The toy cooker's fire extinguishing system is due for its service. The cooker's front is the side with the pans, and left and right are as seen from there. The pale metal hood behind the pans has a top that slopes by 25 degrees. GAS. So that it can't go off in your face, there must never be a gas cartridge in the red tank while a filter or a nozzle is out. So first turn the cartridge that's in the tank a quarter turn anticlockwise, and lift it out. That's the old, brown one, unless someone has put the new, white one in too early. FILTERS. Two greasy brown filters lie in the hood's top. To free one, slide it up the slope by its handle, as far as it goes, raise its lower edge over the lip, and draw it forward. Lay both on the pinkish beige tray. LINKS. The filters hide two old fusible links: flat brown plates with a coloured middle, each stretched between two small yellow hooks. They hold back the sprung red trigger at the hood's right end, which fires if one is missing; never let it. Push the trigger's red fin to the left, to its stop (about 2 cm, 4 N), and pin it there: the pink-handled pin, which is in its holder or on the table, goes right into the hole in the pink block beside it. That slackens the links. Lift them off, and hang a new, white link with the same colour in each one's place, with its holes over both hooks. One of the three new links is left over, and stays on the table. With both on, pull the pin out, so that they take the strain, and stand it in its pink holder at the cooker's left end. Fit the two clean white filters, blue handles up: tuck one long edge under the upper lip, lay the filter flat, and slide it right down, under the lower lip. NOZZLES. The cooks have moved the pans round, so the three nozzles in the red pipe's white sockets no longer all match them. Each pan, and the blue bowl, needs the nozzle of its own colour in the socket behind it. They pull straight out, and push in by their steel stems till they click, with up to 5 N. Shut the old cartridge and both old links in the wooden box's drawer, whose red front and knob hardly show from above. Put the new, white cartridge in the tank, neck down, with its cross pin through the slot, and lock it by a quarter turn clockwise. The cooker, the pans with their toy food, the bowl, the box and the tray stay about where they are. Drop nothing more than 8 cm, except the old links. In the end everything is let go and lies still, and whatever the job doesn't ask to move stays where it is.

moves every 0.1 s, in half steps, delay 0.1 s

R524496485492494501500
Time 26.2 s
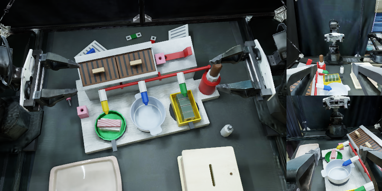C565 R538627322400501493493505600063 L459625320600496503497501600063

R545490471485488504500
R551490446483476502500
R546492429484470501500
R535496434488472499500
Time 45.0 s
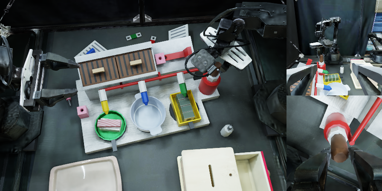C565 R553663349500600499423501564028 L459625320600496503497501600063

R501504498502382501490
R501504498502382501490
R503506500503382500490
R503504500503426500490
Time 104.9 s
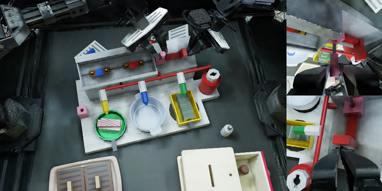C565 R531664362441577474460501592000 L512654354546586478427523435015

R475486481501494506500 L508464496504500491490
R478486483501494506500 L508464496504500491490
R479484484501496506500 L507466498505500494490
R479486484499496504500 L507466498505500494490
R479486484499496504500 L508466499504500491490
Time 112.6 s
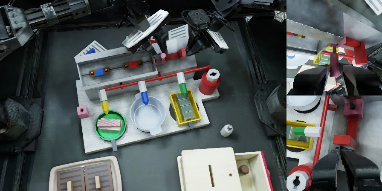C565 R530664361442577474460501592000 L512655353545587478427522436015

R478486483499496504500 L506452492504500491490
R479486484499496504500 L504458495504500491490
R479484484498496506500 L505458494504500491490
R479484484498496506500 L506460495504500491490
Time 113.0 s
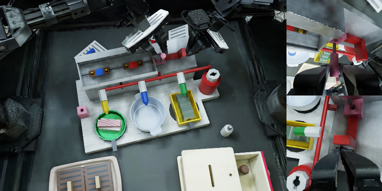C565 R530664361442577474460501592000 L512654353545587478427522436015

R479486484500496507500 L505462496504500491490
R479486484500496507500 L505460496504500491490
R479486484498496506500 L505460496504500491490
R479486484499496504500 L505460496504500491490
R479486484498496506500 L505460496504500491490
R479486484498496506500 L505460496504500491490
R479486484498496506500 L505460496504500491490
R479486484498496506500 L505460496506500492490
R479486484499496504500 L505460496506500492490
R479486484499496504500 L506460495504500491490
R479486484498496506500 L505460496504500491490
R479486484498496506500 L500500500500500500490
R479486484498496506500
R479484484500496507500 L502496501
R479486484499496504500 L501490498
R479486484498496506500 L501488498
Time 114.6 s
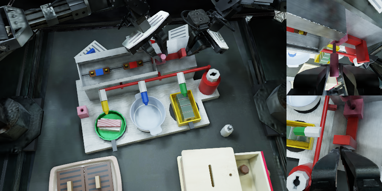C565 R530664361442577474460501592000 L512656352544587478426521436015

R480488483499496504500 L501484498
R479486484498496506500 L502484497
R480486483498496506500 L504478505503498492490
R479486484498496506500 L503468512506498489490
R479486484498496506500 L502470511504498491490
R479486484498496506500 L500470510506498492490
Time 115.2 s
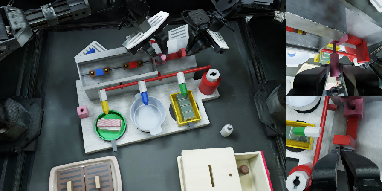C565 R530664361442577474460501592000 L512656352545586477427521436015

R478486483498496506500 L500472510505498494490
R479486484498496506500 L498470509505498494490
R479486484498496506500 L498470509505498494490
R479486484498496506500 L498470509505498494490
R479486484498496506500 L498470509505498494490
R479486484499496504500 L498470509505498494490
R479486484498496506500 L498470509505498494490
R479486484499496504500 L498470509505498494490
R478486483499496504500 L498470509505498494490
R479486484499496504500 L498470509505498494490
R479486484501494506500 L498470509505498494490
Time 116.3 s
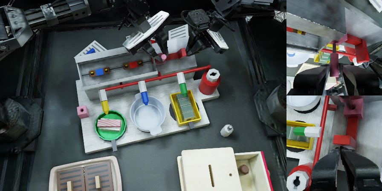C565 R530664361442577474460501592000 L512656352545586477427521435015

R480486483500494507500 L498470509505498494490
R479486484500496507500 L500474507505498494490
R479486484498496506500 L502482501
R479486484498496506500 L501486498
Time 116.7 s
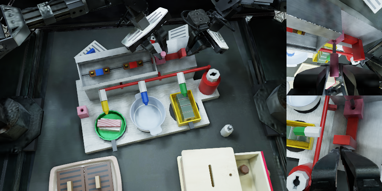C565 R530664361442577474460501592000 L512654354547586480428524435015

R479486484498496506500 L501488498
R479486484498496506500 L501488498
R479486484499496504500 L501488498
R478486483498496506500 L501488498
R479484484498496506500 L501488498
R480486483498496506500 L501488498
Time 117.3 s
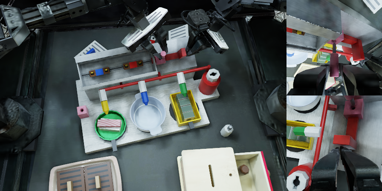C565 R530664361442577474460501592000 L512653354547586480428524435015

R479486484498496506500 L501490498
R479486484498496506500 L501492498
R479486484498496506500 L501496498
R479486484498496506500 L501494496
R480486483498496506500 L501496498
R479486484498496506500 L501496498
R479486484498496506500 L501496498
R479486484498496506500 L501496498
R479486484498496506500 L502496497
R479486484498496506500 L501496498
R479486484498496506500 L501496498
R479486484498496506500 L501496498
R479486484498496506500
R479486484498496506500 L502496497
R479486484498496506500
R479486484498496506500 L500500500
R479486484498496506500 L500506500499500502490
R479486484498496506500 L500510500
R479486484498496506500 L500508500
R479486484499496504500 L500508500
R479486484498496506500 L500508500
R479486484498496506500 L500508500
R479486484498496506500 L500506500
R479486484498496506500 L500506500
R479486484499496504500 L500508500
R478486483498496506500 L500508500
R479486484498496506500 L500508503
R479486484498496506500 L500508500
R479486484498496506500 L499506502
R478484486498496506500 L499504502
R479486484498496506500 L500506500
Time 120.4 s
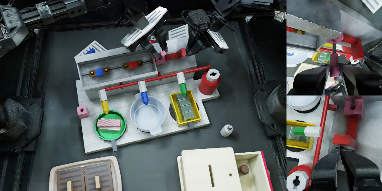C565 R530664361442577474460501591000 L512653354547586480428524435015

R479486484498496506500 L502506501
R478486486498496506500 L500506503
R477486480498496506500 L502514501498500503490
R475488476501494506500 L503520502496500505490
R475488471501492506500 L503526502495500506490
R473488467501490506500 L505530504496500505490
R473490467499490504500 L504532511
R473488467498490506500 L502532514
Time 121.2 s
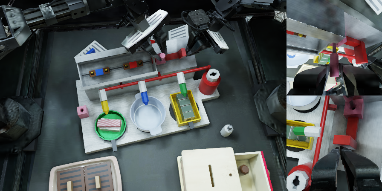C565 R530664361442577474459500591000 L512656354546586479427523435015

R473488467498490506500 L501532516
R473488467498492506500 L499532512
R471488468498492506500 L498532509
R473488467498492506500 L496534512
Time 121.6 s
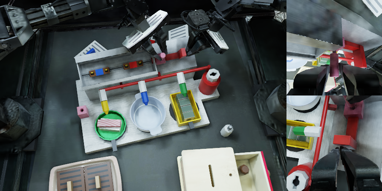C565 R530664361442577474459500591000 L512659356546586479427523435015

R474488468498492506500 L499532512
R474488468498492506500 L498526509
R473488467498490506500 L498522506
R474490468498492506500 L499518504
